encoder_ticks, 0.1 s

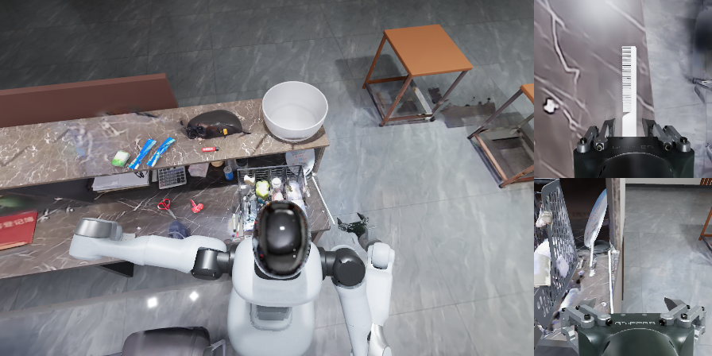R joints -120 72 72 134 20 -33 -37, 306 -351 155, 79 20 -58, 25 -97 1, 102. L joints 71 19 40 -83 -8 -13 20, 128 747 12, -1 16 -99, -100 -4 0, 41. Camera -173 28 1382, 48 2 -88, 4 -100 0
686,2869,2862,3575,2275,1675,1626,102,2855,2262,2503,1105,1955,1900,2279,41

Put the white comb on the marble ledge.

686,2869,2862,3575,2275,1675,1626,102,2855,2261,2503,1107,1953,1896,2280,41
